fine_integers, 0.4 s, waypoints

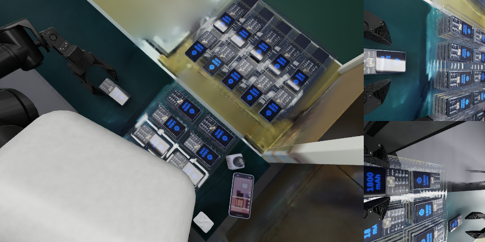R -5 -68 82, -3 78 -63, 100 4 0, 55. L 194 355 61, 6 -70 -71, -100 -9 0, 64. Camera 183 -34 891, 13 12 -99, 69 -73 0
-544,-6826,8158,-16507,-17178,-7854,5495,19446,35528,6143,18497,-16912,7652,6404

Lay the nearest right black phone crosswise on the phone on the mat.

14091,-6092,11017,-18230,-16346,-8739,4032,19449,35529,6143,18503,-16917,7653,6448
